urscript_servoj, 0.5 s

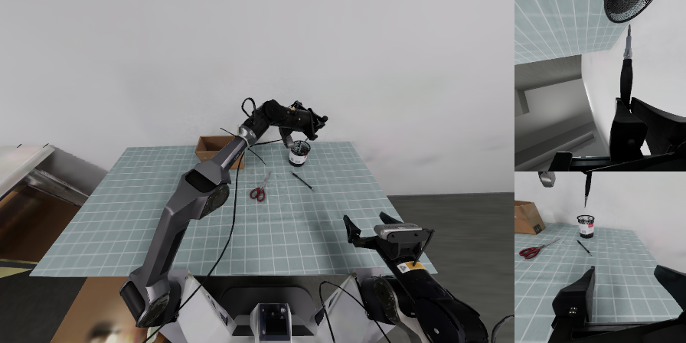R joints -2 1 1 8 25 -12, 175 -287 125, 93 1 -37, 5 -100 8, 100. L joints -36 139 -146 -44 44 -114, 467 -185 255, 34 -87 -37, 93 24 27, 18. Camera 19 30 564, 61 1 -79, 0 -100 -2
servoj([-0.0331, 0.0125, 0.0114, 0.1435, 0.4294, -0.2043]) # right
rq_move(0) # right
servoj([-0.6315, 2.4238, -2.5413, -0.7696, 0.7758, -1.9942]) # left
rq_move(209) # left

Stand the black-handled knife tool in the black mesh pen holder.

servoj([-0.6410, 2.4704, -2.5971, -0.8380, 0.7326, -1.9865]) # left
rq_move(255) # left
